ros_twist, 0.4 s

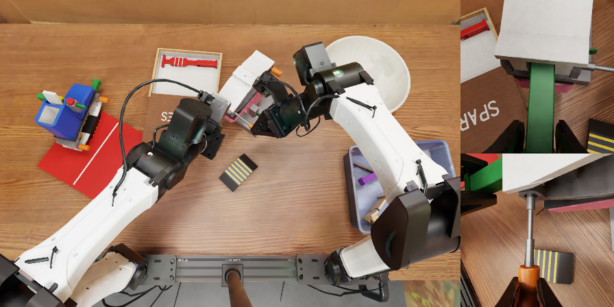R 315 -47 187, -4 64 -76, 64 -57 -51, 13. L 327 56 181, 63 -32 -70, -50 -86 -6, 20. Camera 55 23 816, 30 -1 -95, 0 -100 1

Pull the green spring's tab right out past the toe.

right_twist: {linear: {x: -0.006, y: 0.008, z: 0.005}, angular: {x: 0.02, y: 0.01, z: 0.02}}
right_gripper: {position: 0.000}
left_twist: {linear: {x: 0.000, y: 0.001, z: 0.002}, angular: {x: 0.00, y: -0.01, z: 0.00}}
left_gripper: {position: 0.000}
